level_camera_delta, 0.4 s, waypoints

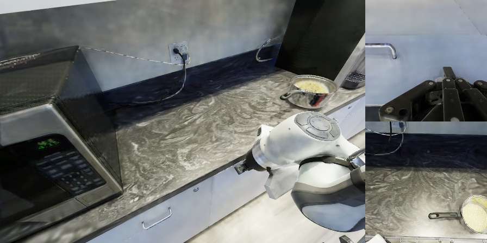R 184 533 303, -16 94 30, -91 -2 -42, 0. Camera 464, -6 66 75, 100 9 0

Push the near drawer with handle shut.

R491507522501498499501
